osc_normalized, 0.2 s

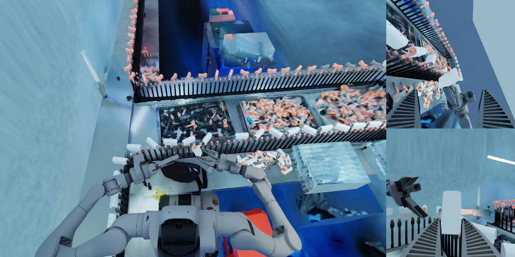R 398 -96 299, 37 93 6, 93 -37 0, 39. L 348 44 339, 46 -88 -11, -23 -24 94, 119. Camera -120 -38 1347, 55 -2 -83, -1 -100 1

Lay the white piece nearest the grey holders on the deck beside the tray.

[0.032, 0.133, 0.095, 0.114, -0.101, 0.081, 0.43, 0.083, -0.047, 0.031, -0.098, 0.082, -0.140, -0.98]
